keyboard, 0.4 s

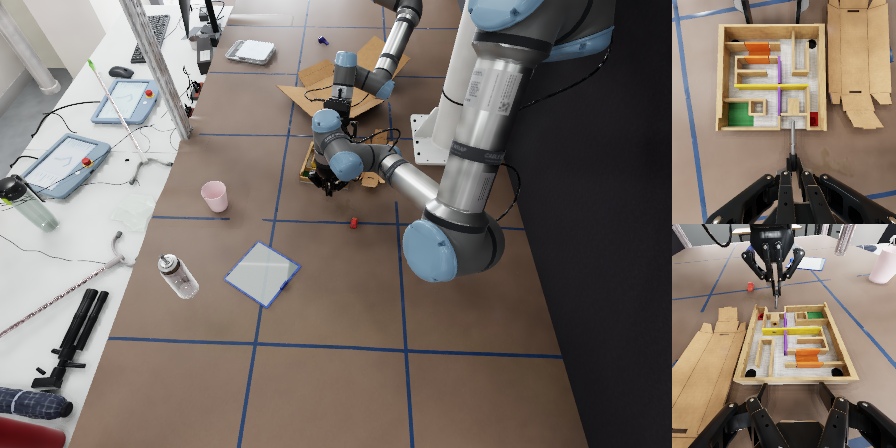R -8 1007 1050, -13 81 -58, -98 0 22, 79. L -27 983 814, 2 100 6, 98 0 -22, 11. Camera 1020, 0 82 57, 100 1 0

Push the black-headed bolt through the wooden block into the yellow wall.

L> d1 f4 w1 x11
